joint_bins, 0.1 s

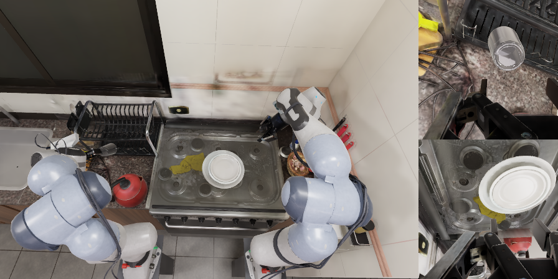R joints 5 0 -14 -117 32 103 -111, 510 -258 322, -10 54 -84, -99 -3 10, 48. L joints 14 -5 26 -145 -53 150 -117, 428 593 202, 53 -12 -84, 29 -90 32, 74. Camera -95 -1 1251, 53 -1 -85, 3 -100 3

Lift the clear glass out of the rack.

128 128 128 128 128 128 128 140 128 128 128 128 130 127 127 214
